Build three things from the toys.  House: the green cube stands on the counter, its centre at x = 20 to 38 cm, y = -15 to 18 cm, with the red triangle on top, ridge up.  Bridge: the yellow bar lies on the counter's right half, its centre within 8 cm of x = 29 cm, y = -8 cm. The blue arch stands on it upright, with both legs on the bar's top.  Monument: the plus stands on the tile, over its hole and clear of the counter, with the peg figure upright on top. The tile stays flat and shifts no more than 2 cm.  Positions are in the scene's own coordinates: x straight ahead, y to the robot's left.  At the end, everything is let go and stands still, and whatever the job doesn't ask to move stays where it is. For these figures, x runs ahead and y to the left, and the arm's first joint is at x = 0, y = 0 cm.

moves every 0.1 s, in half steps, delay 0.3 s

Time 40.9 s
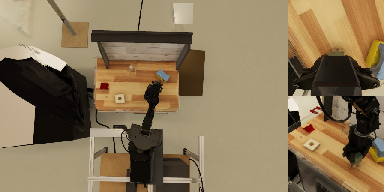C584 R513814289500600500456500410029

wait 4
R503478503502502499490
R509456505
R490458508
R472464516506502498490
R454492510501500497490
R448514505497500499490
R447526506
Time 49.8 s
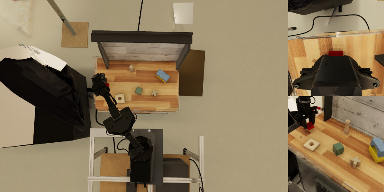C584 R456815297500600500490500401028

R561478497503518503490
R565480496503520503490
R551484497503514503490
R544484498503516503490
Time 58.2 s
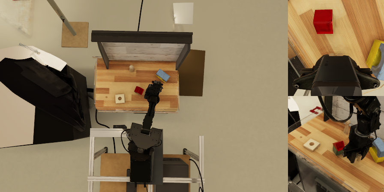C584 R513810288499600498454497411025

R435488487499494498490
R435504487
R434518492
R442520491499494498490
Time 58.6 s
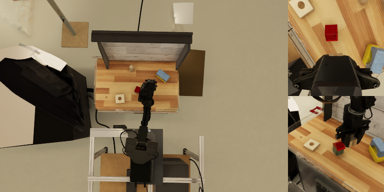C584 R503801288499600501453500412025

R446518494502492499490
R441518491
R440520489
R447518491
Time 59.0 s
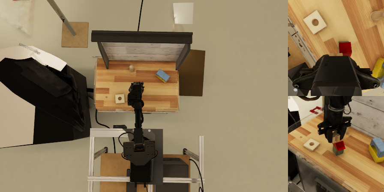C584 R491804286499600501454501411025

R450522492
R452524493
R458522493
R468516495
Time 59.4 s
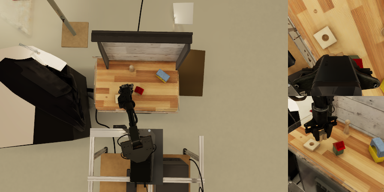C584 R480808285499600502454501411025

R484508498
R491510499
R494514500
R493516498
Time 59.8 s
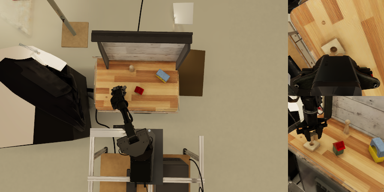C584 R474812283499600500455500411025

R495514498
R496514500
R495514498500496500490
R495514498
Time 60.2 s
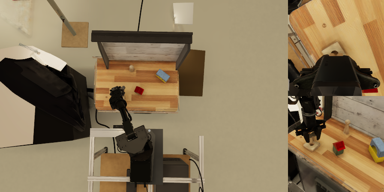C584 R473815283499600501455500411025

R495508498
hold
hold
hold
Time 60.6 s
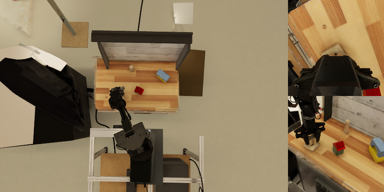C584 R472817283499600501455500411025

hold
hold
hold
hold
hold
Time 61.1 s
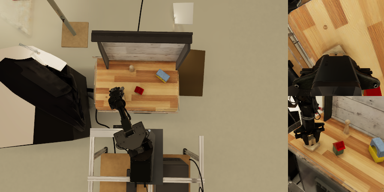C584 R472817283499600501456500410025

R503506501
R503512501
R502510499
R502506499500502500518
R502502499500500500518
R501502497500500500513
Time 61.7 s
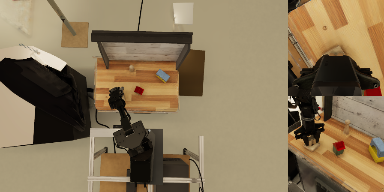C584 R472819283499600501456501410025

hold
hold
hold
hold
